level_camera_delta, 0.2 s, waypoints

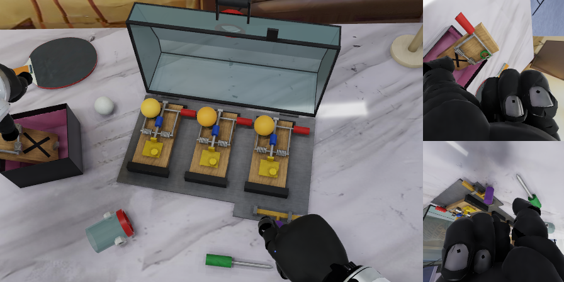R 90 624 145, -25 96 14, 11 18 -98, 37, tips -60 -107 191, -49 -154 203, -50 -116 104, -25 -109 113, -14 -107 107. L -378 523 347, -36 93 -7, -22 -1 97, 71, tips -44 94 214, -29 179 219, -23 116 122, -2 109 119, 11 106 111. Camera 698, -3 88 48, 100 4 0

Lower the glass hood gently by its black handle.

R523497501505497491506i499499500m500500500r500500500 L521468510503504494497t501501500i501498500l500500500
